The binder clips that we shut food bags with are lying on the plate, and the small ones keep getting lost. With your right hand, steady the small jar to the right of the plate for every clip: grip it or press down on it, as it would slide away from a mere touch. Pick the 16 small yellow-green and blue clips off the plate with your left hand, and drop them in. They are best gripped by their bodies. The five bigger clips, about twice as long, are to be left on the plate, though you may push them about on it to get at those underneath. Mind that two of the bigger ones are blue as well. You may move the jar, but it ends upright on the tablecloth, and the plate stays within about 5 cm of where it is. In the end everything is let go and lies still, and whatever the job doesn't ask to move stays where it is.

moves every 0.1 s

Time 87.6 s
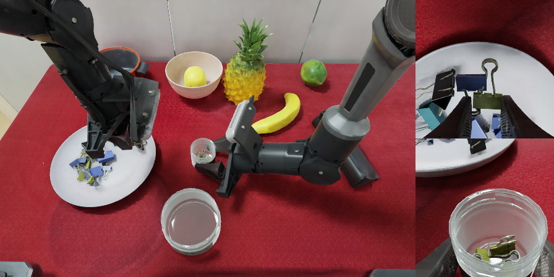C554 R496609317416544531535501594051 L464592313511599497501497400019

L532500498496475494500
L533502499496476494500
L533503499496476494500
L534505501495475494500
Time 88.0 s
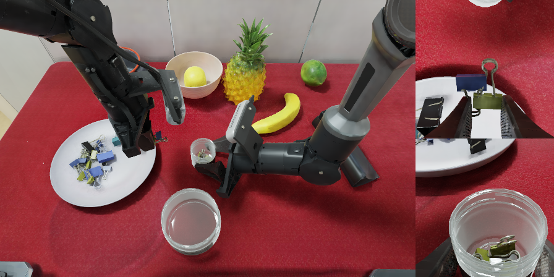C554 R496609317416544531535501594051 L474592312518598496527491404019

L534506501495475494500
L534507501495475494500
L534508501495476494500
L532509501495477494500
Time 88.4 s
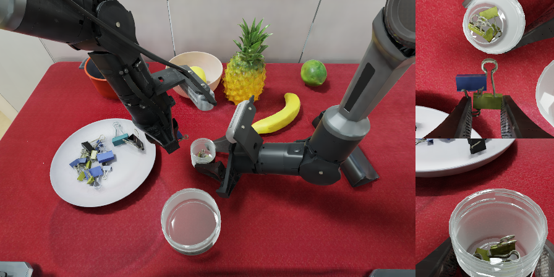C554 R496609317416544531535501594051 L484594313525597497550484415019

L529509501495479494500
L523508501496483495500
L519508502496487496500
L516508502497490497500
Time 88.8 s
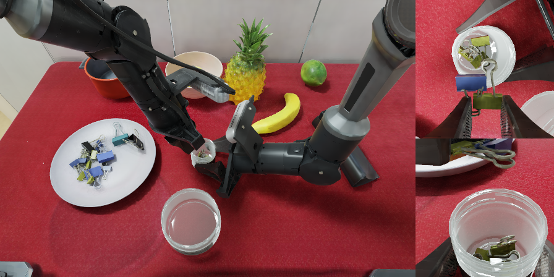C554 R496609317416544531535501594051 L491596313530595497564477426019

L514508501498492498500
L512508500499493498500
L511507500499494498500
L511507501499494499500
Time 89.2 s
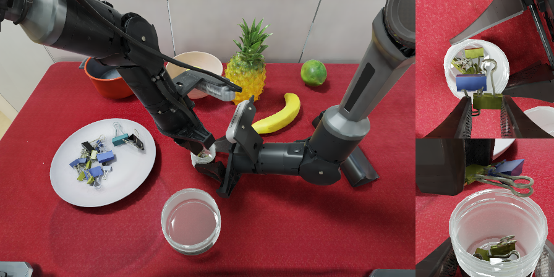C554 R496609317416544531535501594051 L494597313532595497568475431019

L511508501498494499500
L508506501499495499500
L505505500
L504504500
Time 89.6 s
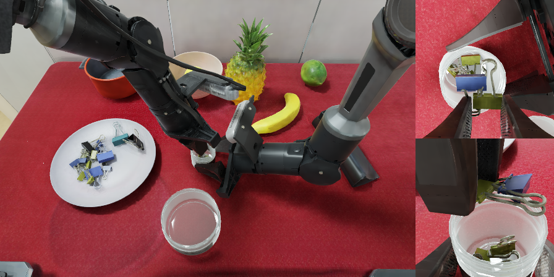C554 R496609317416544531535501594051 L496598313534594498571473434019

L503504500
L502504499
L502504499
L501503499
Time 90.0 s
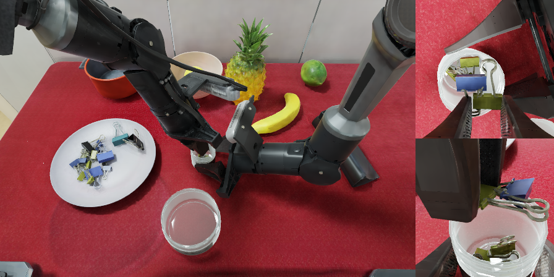C554 R496609317416544531535501594051 L496598313534594498571473435019

L500503499
L500502500
hold
hold
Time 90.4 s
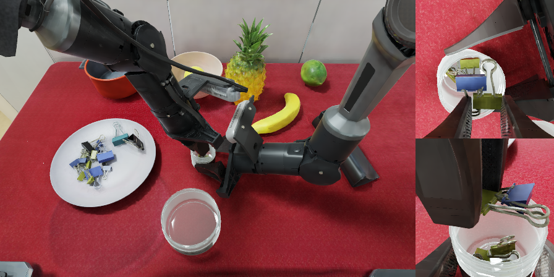C554 R496609317416544531535501594051 L497599313534594498571473435019

hold
hold
L500500499500501500514
L499500499500501500512
L499500500500501500506
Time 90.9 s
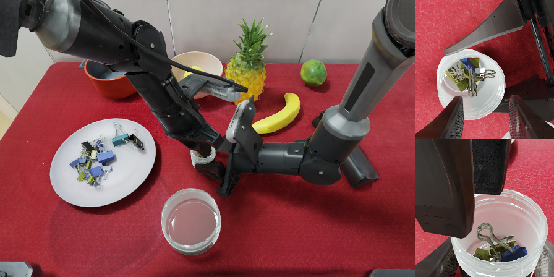C554 R496609317416544531535501594051 L497599313534594498571473435031

hold
hold
hold
L486495500497494503500
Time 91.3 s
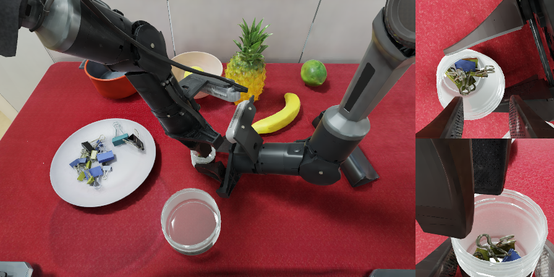C554 R496609317416544531535501594051 L497599313534594498571473435031

L472490501495488505500
L464489501494482507500
L461489502493479508500
L462492502493477509500
